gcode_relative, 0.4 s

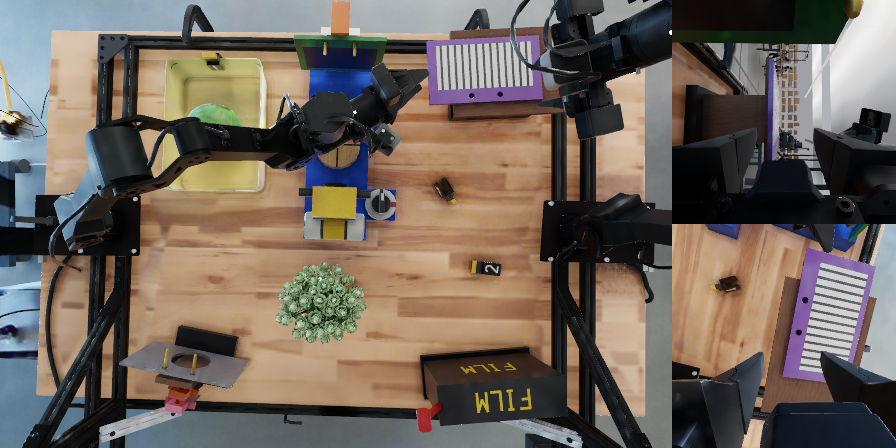R 210 -293 215, 6 25 -97, 96 25 12, 48. L 244 -127 136, 50 -87 -1, 1 0 100, 48. Camera -14 -5 737, 3 2 -100, 2 -100 -2

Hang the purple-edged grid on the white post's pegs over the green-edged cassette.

T1 G91 G1 X-7.8 Y4.3 Z2.9 A1.5 B-0.5 C1.2 S48.1
T2 G91 G1 X0.0 Y0.0 Z0.0 A0.0 B0.0 C0.0 S48.2
